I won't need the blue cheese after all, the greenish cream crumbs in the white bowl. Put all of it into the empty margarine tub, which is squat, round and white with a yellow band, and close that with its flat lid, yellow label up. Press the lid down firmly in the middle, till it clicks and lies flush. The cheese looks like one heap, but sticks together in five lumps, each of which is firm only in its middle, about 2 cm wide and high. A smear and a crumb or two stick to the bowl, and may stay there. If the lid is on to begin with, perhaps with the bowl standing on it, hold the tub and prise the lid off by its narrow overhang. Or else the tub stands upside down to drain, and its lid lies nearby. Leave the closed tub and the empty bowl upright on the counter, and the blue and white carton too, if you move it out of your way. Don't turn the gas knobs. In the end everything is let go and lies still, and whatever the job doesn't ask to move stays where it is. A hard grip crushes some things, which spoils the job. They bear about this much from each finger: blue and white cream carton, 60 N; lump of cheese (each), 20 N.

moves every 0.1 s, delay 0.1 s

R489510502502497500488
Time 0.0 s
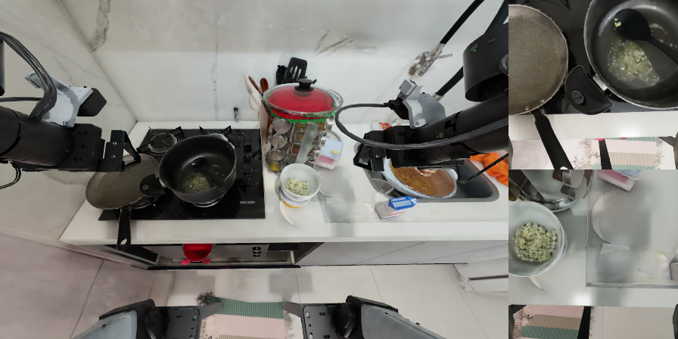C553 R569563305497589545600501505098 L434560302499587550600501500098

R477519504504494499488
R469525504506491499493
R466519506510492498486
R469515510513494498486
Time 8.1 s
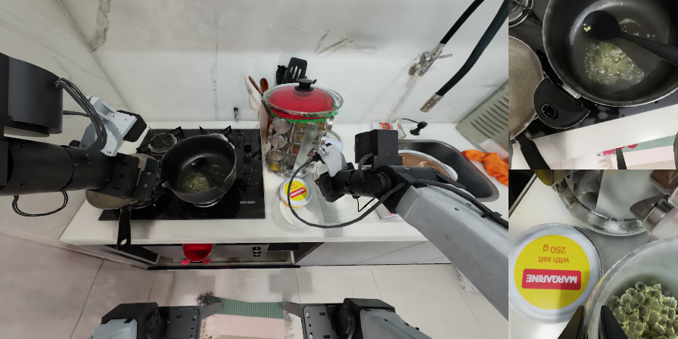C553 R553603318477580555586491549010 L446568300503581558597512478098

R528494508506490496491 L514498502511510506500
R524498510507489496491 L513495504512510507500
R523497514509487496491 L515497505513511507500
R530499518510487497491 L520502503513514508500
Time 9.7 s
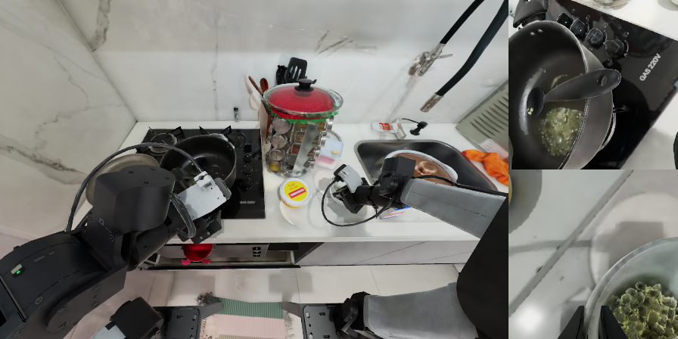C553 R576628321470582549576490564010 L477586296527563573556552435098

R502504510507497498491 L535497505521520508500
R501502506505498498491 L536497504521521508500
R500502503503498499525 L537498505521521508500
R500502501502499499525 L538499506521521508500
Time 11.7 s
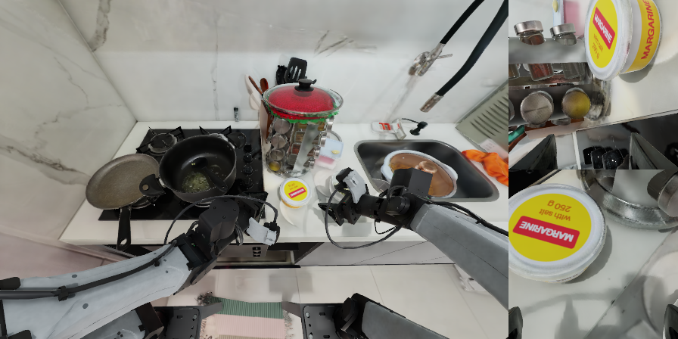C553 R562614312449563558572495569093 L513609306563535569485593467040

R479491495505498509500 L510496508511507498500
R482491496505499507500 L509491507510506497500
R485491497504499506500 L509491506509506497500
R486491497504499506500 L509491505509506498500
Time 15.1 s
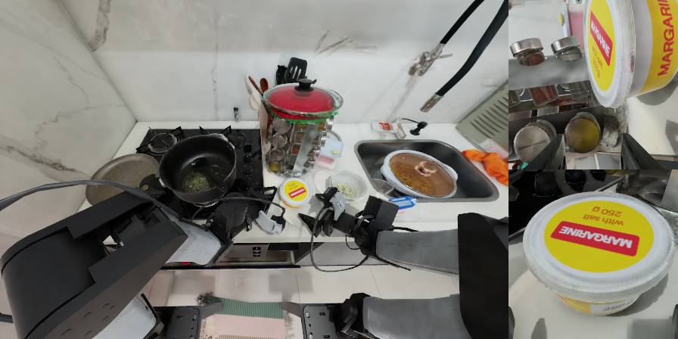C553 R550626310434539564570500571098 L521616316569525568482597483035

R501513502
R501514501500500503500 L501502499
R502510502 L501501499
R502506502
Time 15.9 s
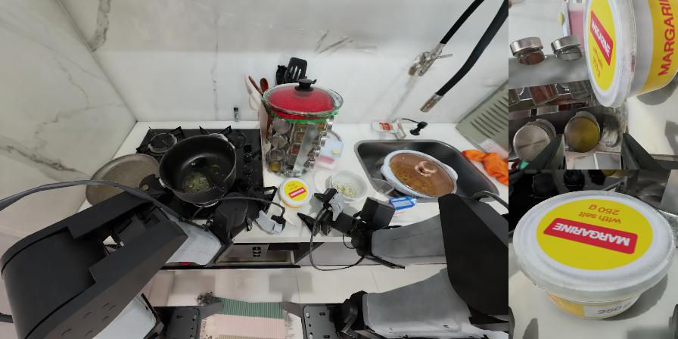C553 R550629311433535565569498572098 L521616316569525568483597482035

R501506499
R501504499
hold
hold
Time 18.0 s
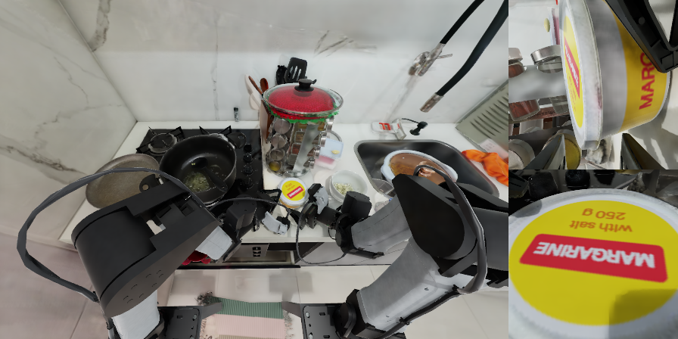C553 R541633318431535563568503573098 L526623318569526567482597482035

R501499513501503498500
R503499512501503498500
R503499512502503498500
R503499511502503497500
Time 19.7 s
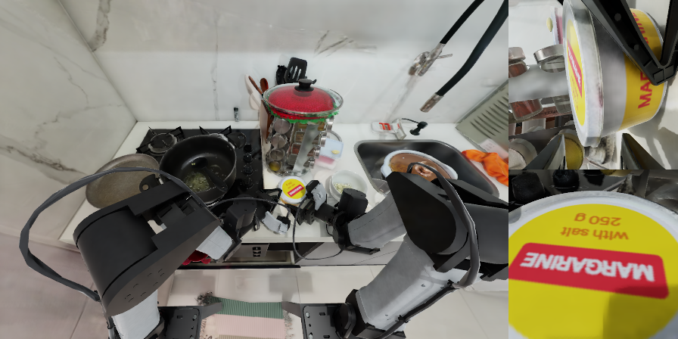C553 R541633321434536566571501571092 L526623318569525568482597482035

R500498500501499500495 L506501493500504500500
R500499500501499500495 L509499492501505500500
R500498500501499500495 L510498491501505500500
R500498500501499500505 L511497491501506500500
L512497489501506500500
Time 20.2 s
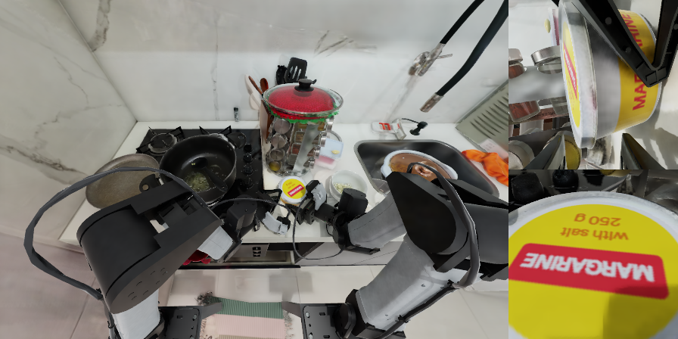C553 R541633321434536566571501571091 L527623318570525567482597482035

L511497490501505500500
L509498491501505500500
L506498494500504500500
L504498495500503500500
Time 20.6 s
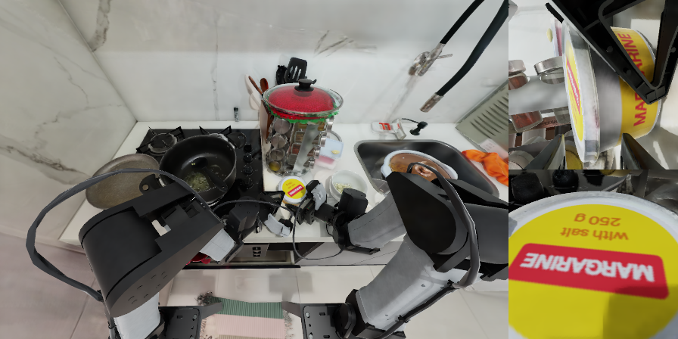C553 R541633321434536566571501571091 L528623316571525566482597483035

L504498495501503500500
L504498495500503500500
L504498496500503500500
L503498496
L502498498
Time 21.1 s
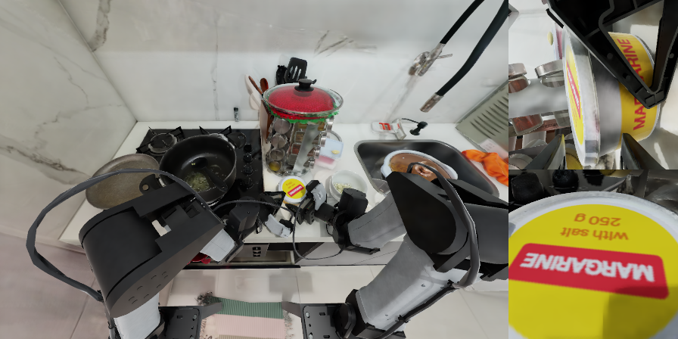C553 R541633321434536566571501571091 L529623315572525564482597483035

L501498499
hold
hold
hold
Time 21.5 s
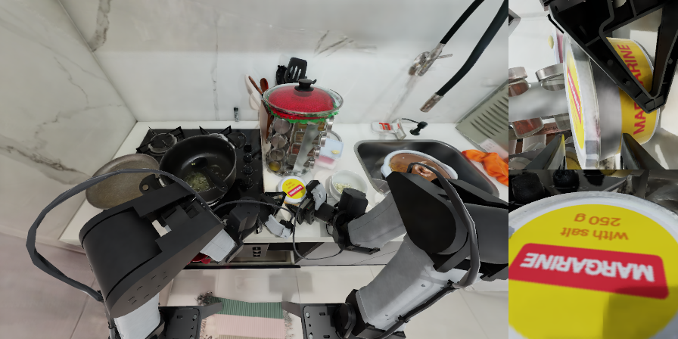C553 R541633321434536565570501571091 L530623315573525563482597483035

hold
hold
L500499500501500501466
L500498500501500500466
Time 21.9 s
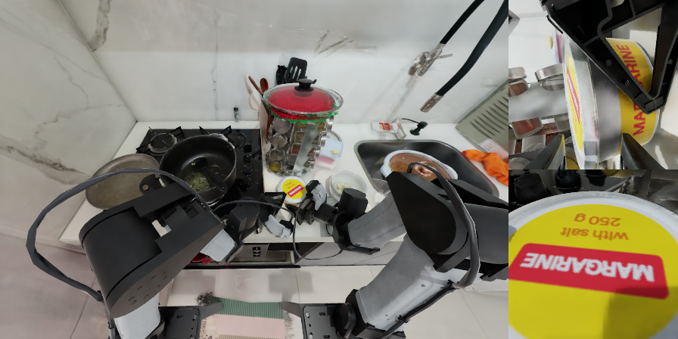C553 R540633321433536565570501571091 L529623315573525563482597482024

L500498500501500500487
L500499500500500500493
L500499500500500500493
L500499500500500500493
R500502500
R500504500
R500504500 L500496500
R500504500 L500492500
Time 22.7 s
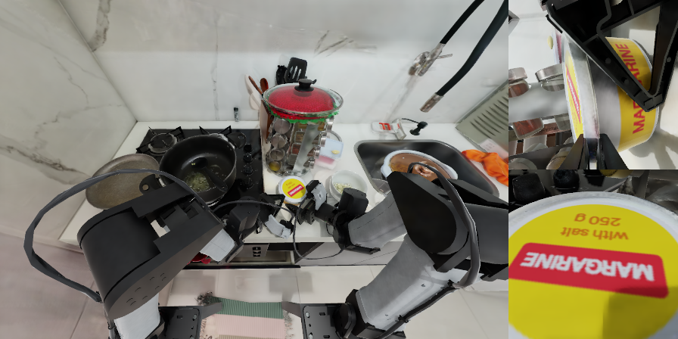C553 R541633321433536565570501571091 L529623315573526563481597483008

R500504500 L500489500
R500504500 L500487500
R501504501 L501484500
R502504501 L501480501
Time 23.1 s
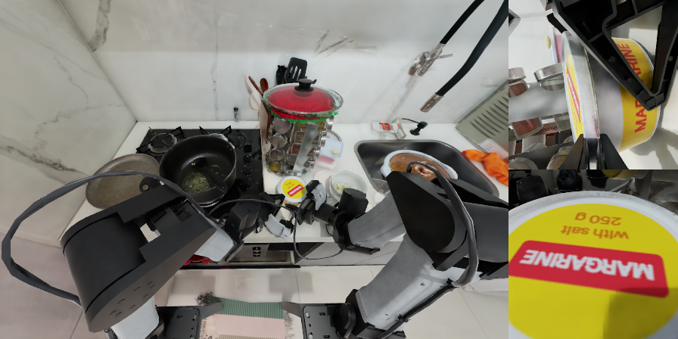C553 R540633321432535564569502572091 L529622315572528563479596481008

R502502501500502498500 L500475499503500497493
R503500502500503497500 L498472498503500496493
R504501502499503497500 L499473498504501496493
R505502502499504497500 L497474496505501495493
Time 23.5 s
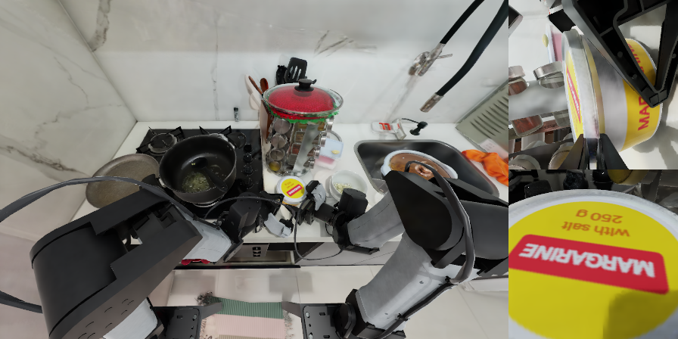C553 R539632320430533563567502574091 L528620314571532563476595479008

R506502502499504497500 L496475495506501494493
R505502502499504497500 L494479494505501495493
R503501500499502498500 L492492493502501497493
R502500500 L491498493
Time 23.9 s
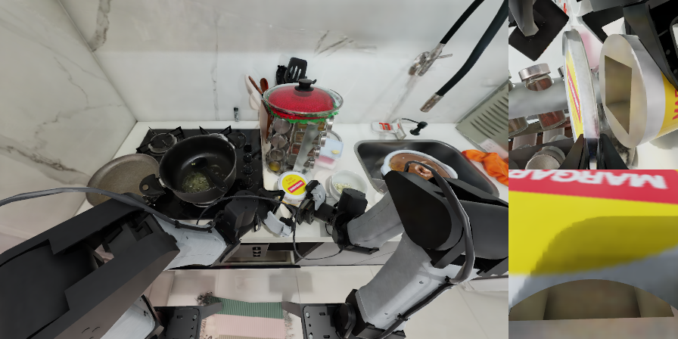C553 R540633321432535565569500572091 L528613313573527563480596482008

L491498493
L492496495
L494496497
L495499499
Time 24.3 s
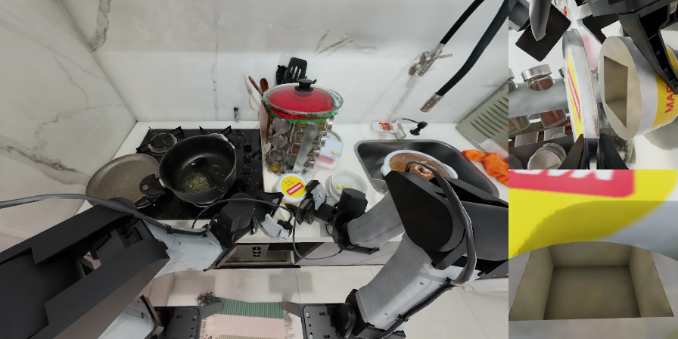C553 R540633321433536565570500572091 L526613311573527563480596482008

L495499500
L495500500
L497499500
L499497500
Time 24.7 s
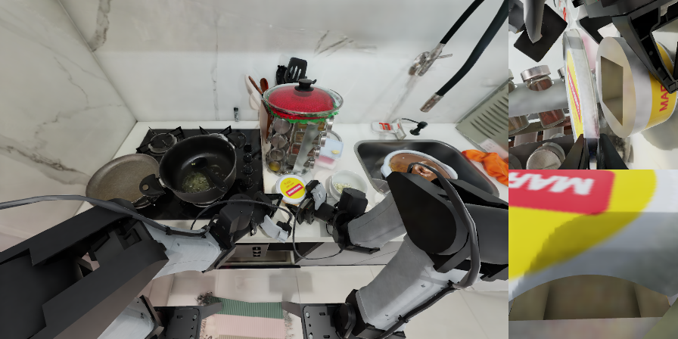C553 R541633321434536565570500571091 L526613310574527562480596482008

L499497501
hold
hold
hold
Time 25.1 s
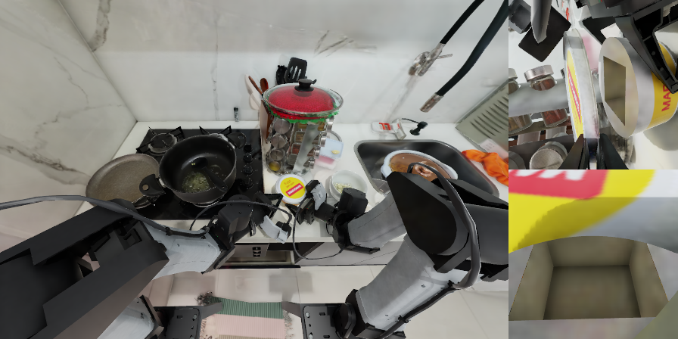C553 R541633321434536565570500571091 L526613310574526562481597483008

hold
R501500495 L489495492
R503499492 L478490483499499501493
R504499489 L472487477
R507499488 L468492477495499504493
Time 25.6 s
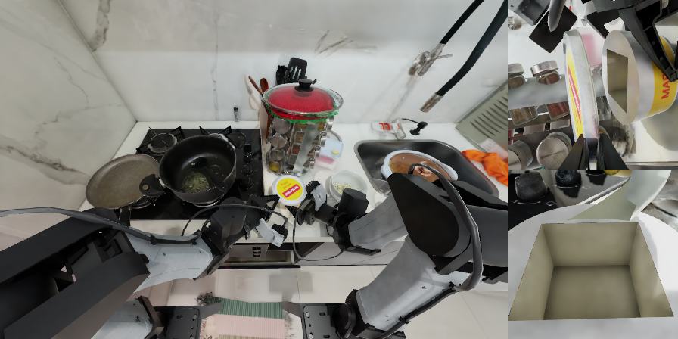C553 R541633320434537566570500571091 L521609307574523563482597485008

R508500487 L466505477490500508493
R504500488 L472518482488500510493
R502499491499497502500 L472527482485500513493
R500499494499496502500 L470535480482500516493
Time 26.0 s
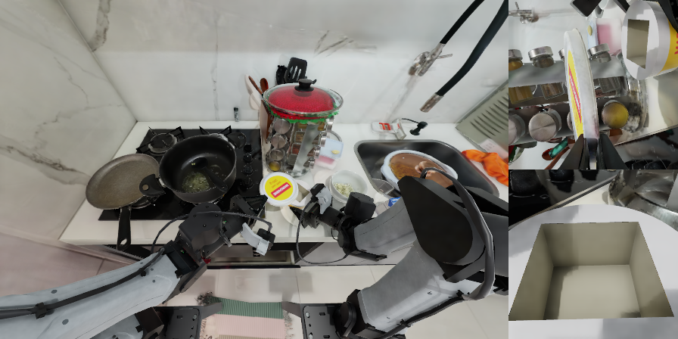C553 R545633318436537567572498569091 L512601302573521565484598485008

R499499495499496503514 L464536478480500517493
R498499496500496503508 L462534476479500517493
R499499493500497503506 L462538473477501518493
R502500489499497502500 L462540470476502519493
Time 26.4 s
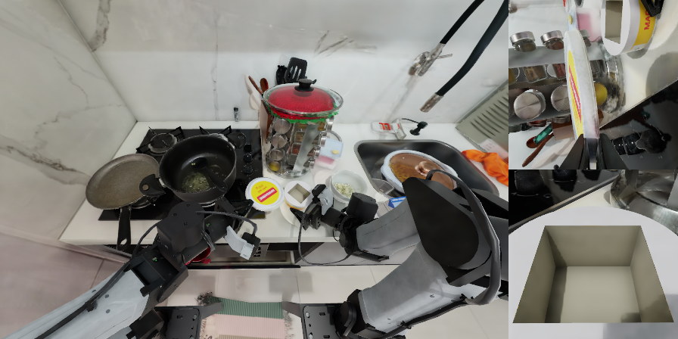C553 R545633317435537567571499570098 L501602298569533564478594476008

R506501486 L461537468475502519493
R507503483498498502500 L460532468476502518493
R511503477496497503500 L474524474480503514493
R515502473495497503500 L487520478484504510493
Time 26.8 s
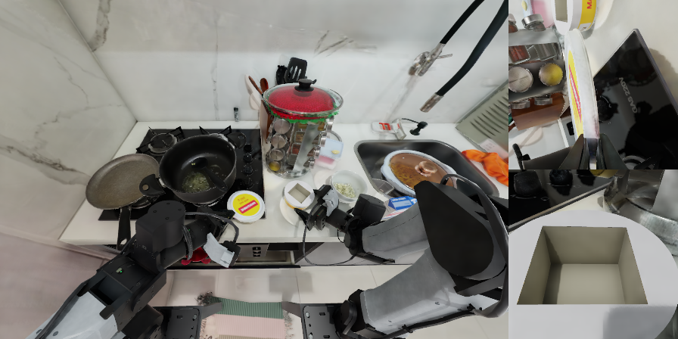C553 R549631316436535568572495569098 L488607293561551560467586461008

R512496472494497503500 L497517482488505507493
R506493473492495503500 L499512487491504504493
R497487478489495502500 L501507491493503503493
R495482483488495501500 L501505492494503503493
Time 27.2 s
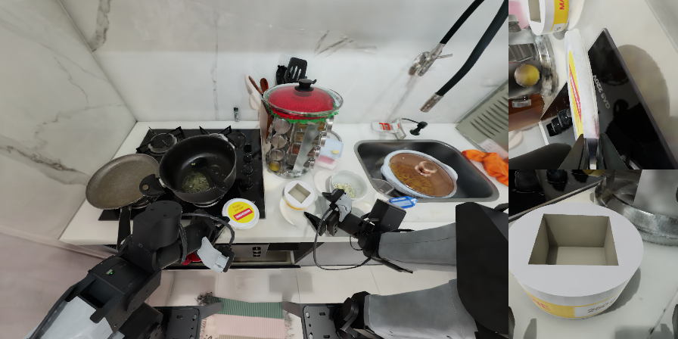C553 R556626311438537569572492569098 L486611290560558555462581455008

R494476487486496500500 L501504494495502502493
R495476487483498500500 L500504495496501502493
R500479487481499498500 L499505496497501501493
R503482487479499496500 L500504497
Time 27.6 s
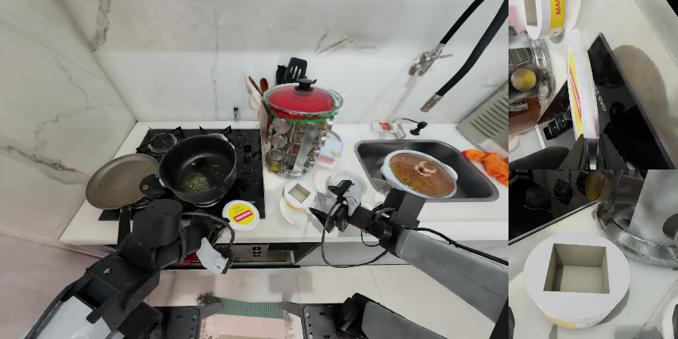C553 R556614310439541567570489571098 L486611289560560553461580454008

R516495490479496492480
R528506493479493489480
R523515491481494492490
R524524490482492493478
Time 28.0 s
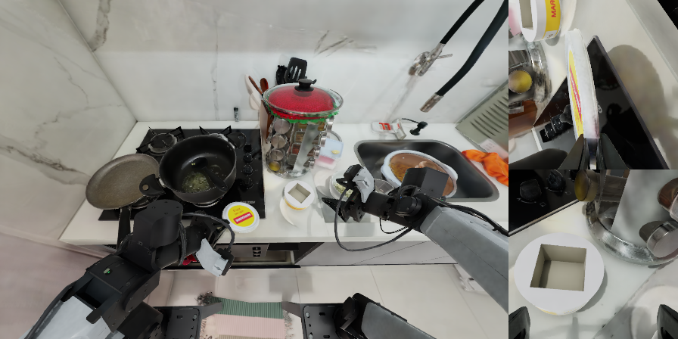C553 R563606313443554562567486573079 L486611288560561552460579453008

R523526489484490493478
R529523495485490492489
R521519494488492494500
R514517491489492496477
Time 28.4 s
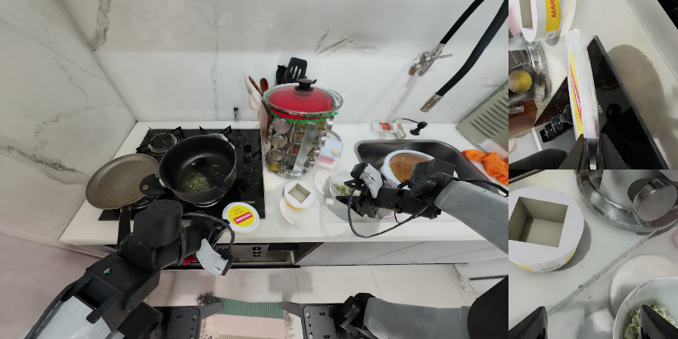C553 R573610314446565553560485579057 L486611288560561552460579453008

R512517490489493497477
R514516493489494498489
R512515493489495499500
R509514492489496500500
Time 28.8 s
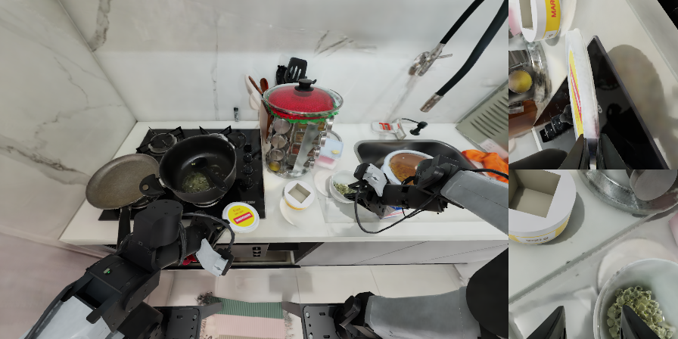C553 R579612315449571548553482583035 L486611288560561552460579453008

R506513491489497501500
R505513492489497502500
R505513492489497502500
R506514492489498503500
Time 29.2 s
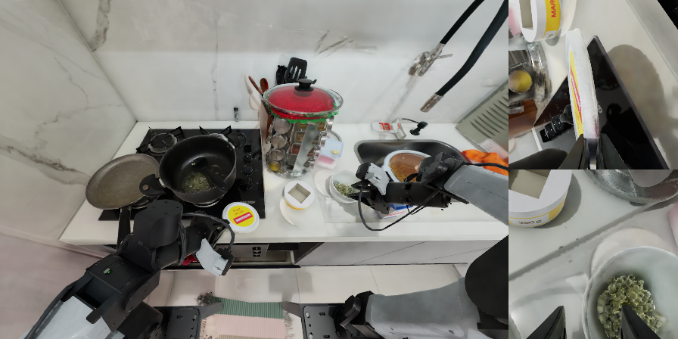C553 R582613316451574546549481585035 L486611288560561552460579453008

R504513491489498503500
R501512490490499504500
R498511490490500505500
R497511490490500506500
